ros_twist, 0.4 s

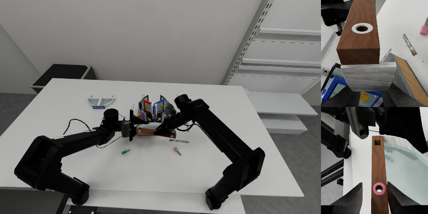R 246 -26 191, -20 81 -54, 81 -17 -56, 31. L 312 34 138, 17 -97 -16, -53 4 -85, 26. Camera -59 -33 739, 64 -1 -77, 2 -100 3

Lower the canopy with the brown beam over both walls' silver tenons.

right_twist: {linear: {x: 0.021, y: -0.085, z: 0.058}, angular: {x: 0.00, y: 0.00, z: 0.00}}
right_gripper: {position: 0.031}
left_twist: {linear: {x: -0.002, y: -0.002, z: 0.005}, angular: {x: -0.01, y: 0.00, z: -0.02}}
left_gripper: {position: 0.000}
